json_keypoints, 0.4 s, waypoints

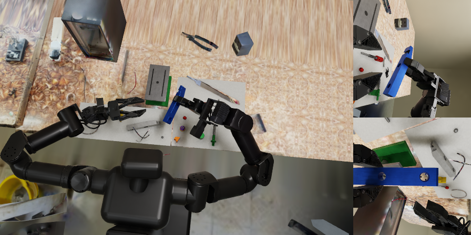R 416 -99 219, 37 74 -56, 5 59 81, 32. L 371 61 211, 33 -94 -11, -94 -33 1, 43. Camera -20 -146 1445, 28 3 -96, 13 -99 0
{"right": {"points": [372.1, -187.3, 286.8, 414.7, -113.9, 198.1, 417.5, -83.3, 239.9]}, "left": {"points": [331.2, 173.5, 223.6, 340.7, 50.4, 211.5, 400.3, 71.2, 210.6]}}

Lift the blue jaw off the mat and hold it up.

{"right": {"points": [361.5, -135.6, 300.7, 422.1, -67.2, 222.2, 417.2, -52.0, 234.3]}, "left": {"points": [318.0, 165.0, 239.6, 340.3, 43.9, 223.5, 392.2, 73.2, 200.8]}}
